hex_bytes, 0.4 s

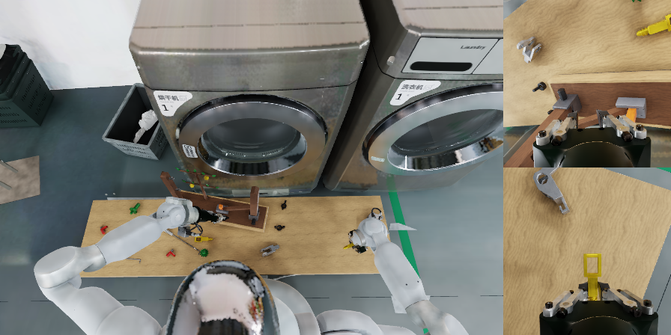R 409 1302 308, 6 99 9, 36 7 -93, 14. L -140 1222 411, 55 80 23, -81 44 39, 27. Camera 1491, -2 88 47, 100 2 0

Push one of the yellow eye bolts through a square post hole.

5DE717725866863590FFF8526DC760A688867FDC24
